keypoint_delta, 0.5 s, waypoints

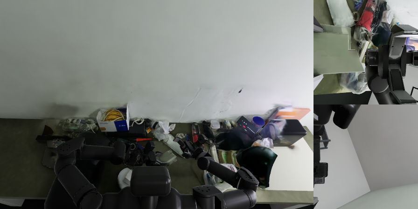R 138 851 439, -74 -66 -15, -35 18 92, 106. L 64 984 411, 86 49 15, 29 -23 -93, 65. Camera 1206, 2 74 67, 100 -2 0

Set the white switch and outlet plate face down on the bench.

R500500500501499496499501504 L598614465437579518461553443
